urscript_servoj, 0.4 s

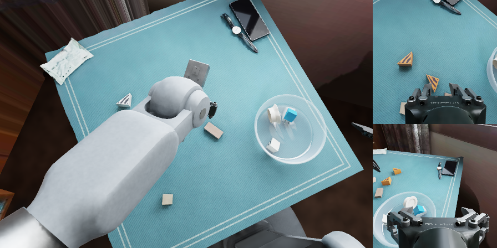R joints -121 74 70 136 21 -33 -38, 299 -325 184, 78 24 -58, 27 -96 -4, 102. L joints -22 -53 85 -94 -111 41 -15, 498 25 108, 19 -34 -92, -71 -70 11, 40. Camera 328 161 764, 21 -10 -97, -41 -91 1
servoj([-2.1067, 1.2872, 1.2266, 2.3733, 0.3589, -0.5831, -0.6594]) # right
rq_move(0) # right
servoj([-0.3764, -0.9335, 1.4810, -1.6443, -1.9296, 0.7174, -0.2626]) # left
rq_move(155) # left

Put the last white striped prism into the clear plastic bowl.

servoj([-0.5356, -0.9338, 1.7407, -1.3619, -1.3870, 0.6314, 0.4600]) # left
rq_move(137) # left
